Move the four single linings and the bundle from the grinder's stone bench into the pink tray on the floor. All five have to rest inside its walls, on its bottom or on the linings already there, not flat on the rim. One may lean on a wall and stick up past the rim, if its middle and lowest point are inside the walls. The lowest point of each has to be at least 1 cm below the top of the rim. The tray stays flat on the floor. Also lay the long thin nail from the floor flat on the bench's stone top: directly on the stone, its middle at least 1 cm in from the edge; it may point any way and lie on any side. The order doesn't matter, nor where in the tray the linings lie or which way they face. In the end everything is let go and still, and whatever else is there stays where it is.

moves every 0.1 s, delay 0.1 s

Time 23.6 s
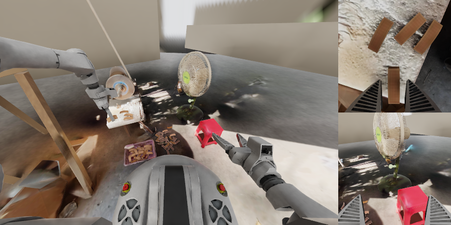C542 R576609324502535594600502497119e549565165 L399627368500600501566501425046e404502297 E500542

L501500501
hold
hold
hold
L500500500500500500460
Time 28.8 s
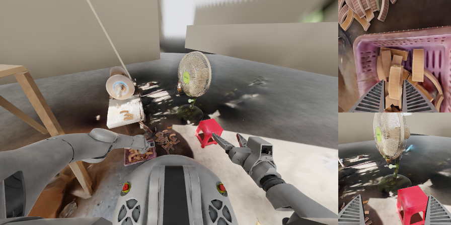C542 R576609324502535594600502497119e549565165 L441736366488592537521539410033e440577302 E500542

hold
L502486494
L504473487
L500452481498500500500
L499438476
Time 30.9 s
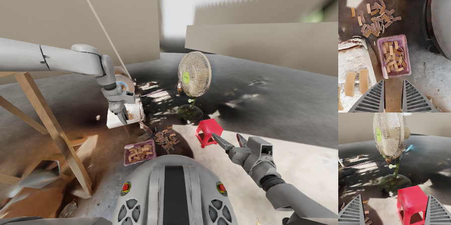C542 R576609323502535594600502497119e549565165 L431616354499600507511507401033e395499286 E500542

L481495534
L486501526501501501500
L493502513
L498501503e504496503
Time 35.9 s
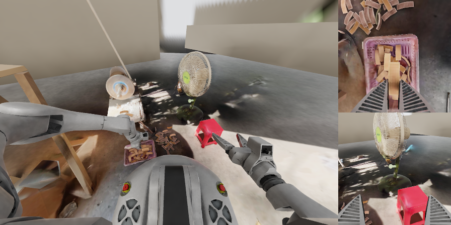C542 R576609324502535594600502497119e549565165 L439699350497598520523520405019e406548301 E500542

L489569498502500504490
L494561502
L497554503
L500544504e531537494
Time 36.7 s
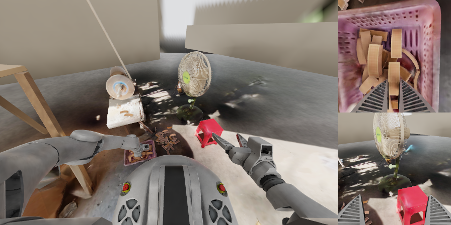C542 R576609324502535594600502497119e549565165 L432737353492597523523525406019e428576300 E500542

L502504498
hold
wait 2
L501501499500500501516
L500501499500500501516
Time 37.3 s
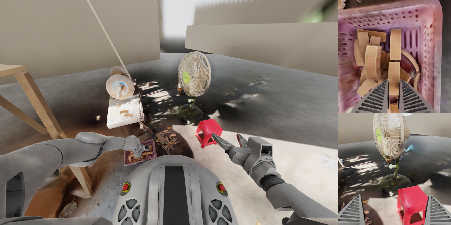C542 R576609324502535594600502497119e549565165 L433739353492597523522524406020e431578300 E500542

L498500500500500501514
L498500501
hold
hold
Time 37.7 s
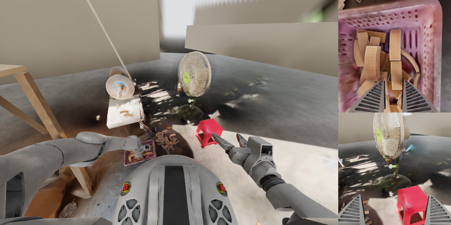C542 R576609324502535594600502497119e549565165 L433739353492597523522525406033e430577300 E500542

hold
L501486496
L503472493
L504452493
L506438492499499500500
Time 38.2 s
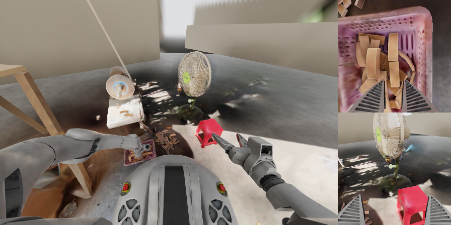C542 R576610324502535594600502497119e549565165 L435731351492597523522524405033e423572301 E500542

L514432497497500501500
L521432502496500501500
L531435507494501501500e497468512
L536437512493501501500e509470517
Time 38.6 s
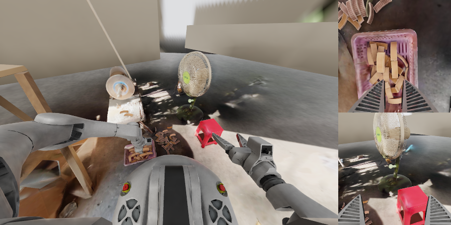C542 R576610323502535594600502497119e549565165 L443705349491598517522519404033e413556304 E500542

L535438509493502501500
L535435510494502501500
L528431511496502501500
L523429509496502500500
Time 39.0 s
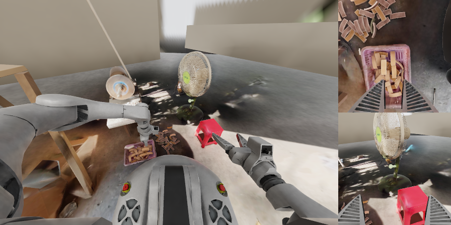C542 R576610323502535594600502497119e549565165 L456680351489599507520509402033e418542310 E500542

L513427506497502500500
L506426505499502500500
L500426503499502500500
L496426503
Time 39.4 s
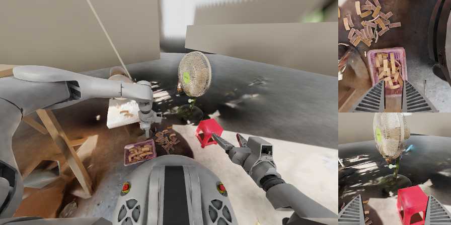C542 R576610323502535594600502497119e549565165 L461652352489599503517505402033e419522312 E500542

L490426509501503499500
L483428512501504499500e492438476
L472437526502507498500e488445472
L463446536504509496500
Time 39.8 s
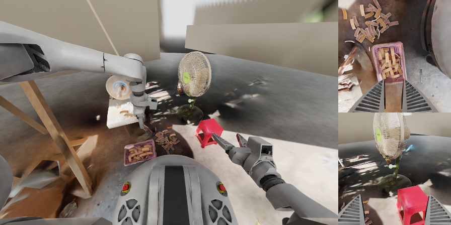C542 R576610323502535594600502497119e549565165 L454625354489599501512503401033e415502305 E500542

L454465542505509496500
L450481542504509496500
L455493535503509497500
L461499529502508497500
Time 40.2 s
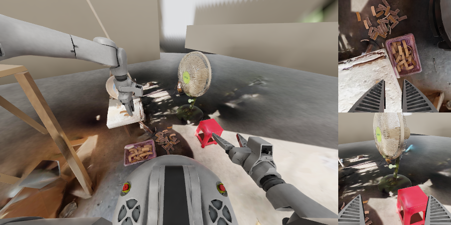C542 R576610323502535594600502497119e549565165 L435613370494600508499508400033e408494297 E500542

L471501520501505498500e498501499
L477503514501504498500e502499501
L492497510501503499500
L500497504
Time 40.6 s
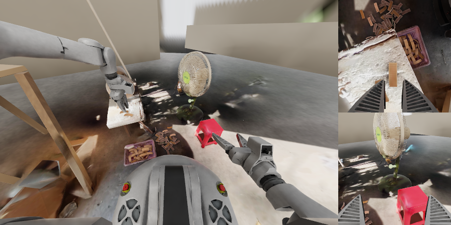C542 R576610324502535594600502497119e549565165 L424614378497599510492510401033e406495296 E500542

L502500500
L502500499
L502501498
L502501498
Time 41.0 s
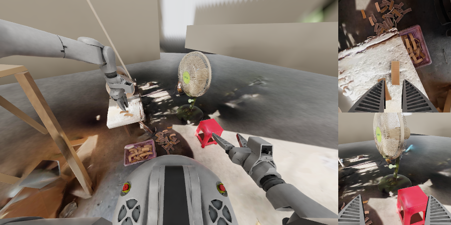C542 R576610323502535594600502497119e549565165 L423613379497599511492510401033e407495296 E500542

L501501498
hold
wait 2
L501513501
L501526502
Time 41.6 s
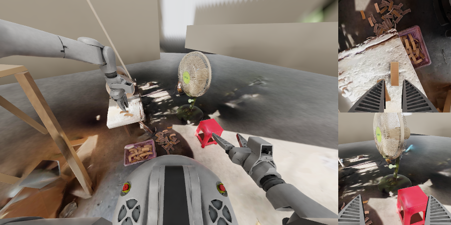C542 R576610323502535594600502497119e549565165 L424614379497599510491510401033e407495296 E500542

L500528501
L499524501
L499518502
L500513502
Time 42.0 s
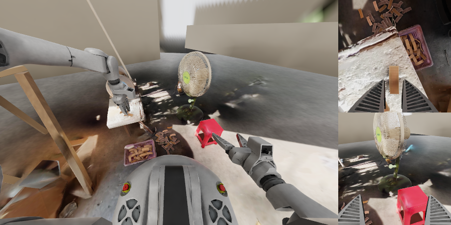C542 R576610323502535594600502497119e549565165 L424624379497599510491510401033e408499299 E500542

L500509502
L500508502
L500506502e505498503
L500505502e505497503
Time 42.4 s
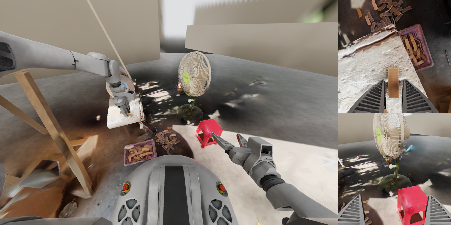C542 R576610323502535594600502497119e549565165 L424628379497600509492509401033e408501300 E500542

L500500505
L500500504
L499501502
L500501502
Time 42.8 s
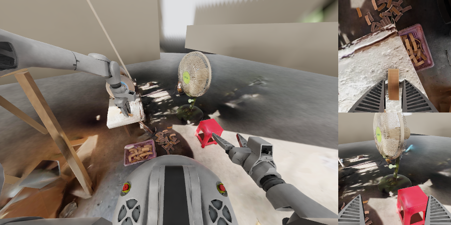C542 R576610323502535594600502497119e549565165 L424628379497599510491509401033e409500301 E500542

hold
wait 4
L500500500500499500467
L500500500500499500467
L499500501500500500481
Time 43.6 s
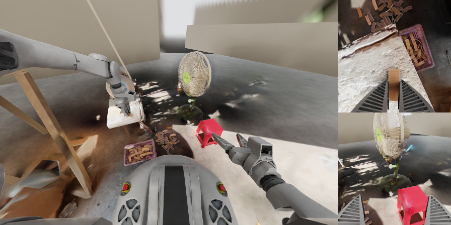C542 R576610323502535594600502497119e549565165 L424629380497599510492510401019e410501301 E500542

L500500500500500500481
L500500500500500500481
L501485498
L503470496500499499490
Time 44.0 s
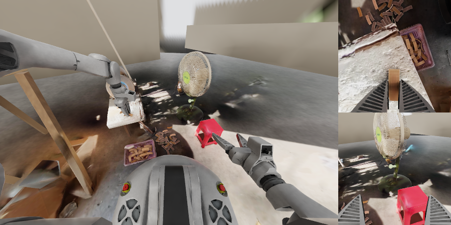C542 R576610323502535594600502497119e549565165 L424628379497599510492509401019e409500300 E500542

L516469477500495497490
L530476456499492494490
L536491445498490493490
L536502443498489493490
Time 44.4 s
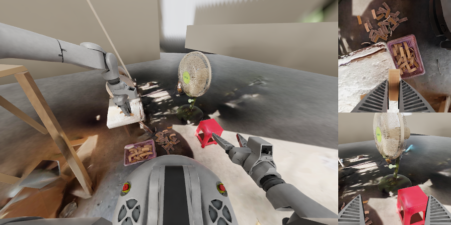C542 R576610323502535594600502497119e549565165 L433619367503600508500508400019e404495293 E500542

L529528451498491495490
L522548462499492496490
L510567474499494498490e489542510
L500574486499497500490e494547516
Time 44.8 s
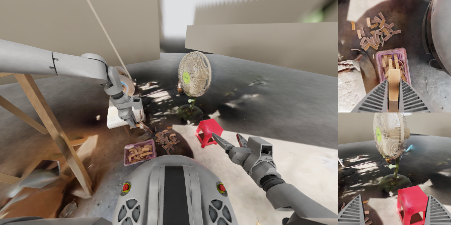C542 R576609324502535594600502497119e549565165 L445631351509599509512508401019e398500290 E500542

L494582487499497501490
L494581491500497501490
L493578492501497502490
L489577493503497503490
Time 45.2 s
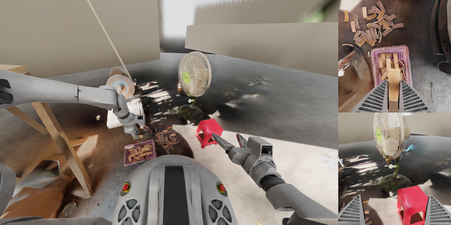C542 R576609324502535594600502497119e549565165 L443661350507599512517511402019e398518296 E500542

L482576493505497505490e505554507
L477575493507497507490e505557503
L468577488507496509490
L467574491508496509490
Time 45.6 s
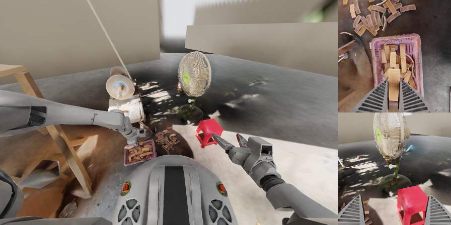C542 R576609324502535594600502497119e549565165 L435689352498597524520524405019e402538300 E500542

L472572499507497507490
L478572502505498506490
L485564508503499504490e531554498
L491557509e533549495
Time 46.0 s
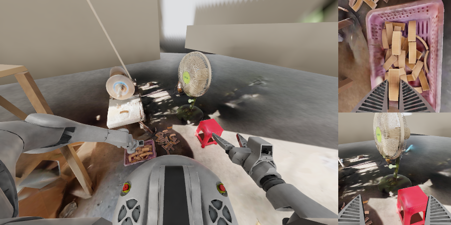C542 R576609324502535594600502497119e549565165 L423716356487593534522536409019e411559301 E500542

L493550503
L497540506
L501527507
L501520504
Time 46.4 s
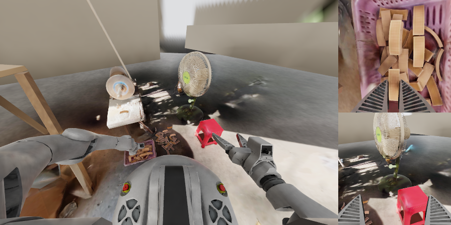C542 R576609324502535594600502497119e549565165 L419734360486593534522536409019e424574300 E500542

L501511502
L503504500
L502501500
hold
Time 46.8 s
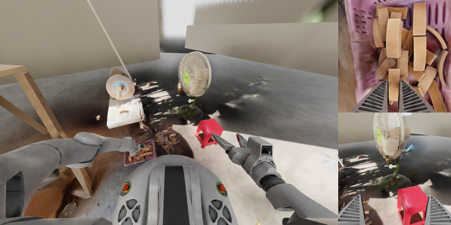C542 R576609324502535594600502497119e549565165 L420737361486593534522536409019e430578299 E500542

hold
L501500500501500500516
L501500500501500500516
L499501499500500500514
L497500499
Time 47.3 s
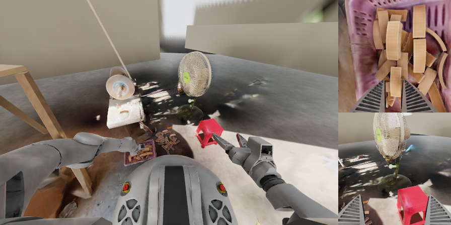C542 R576609324502535594600502497119e549565165 L420737361487593534521537409032e429578299 E500542

L499500500
hold
hold
L503488494
L506476487
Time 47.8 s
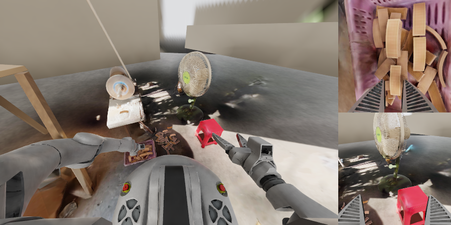C542 R576610324502535594600502497119e549565165 L421737360487593534521537409033e427577299 E500542

L506457480
L508444476498499501500
L515437481495499500500
L522436489494499500500e474461501
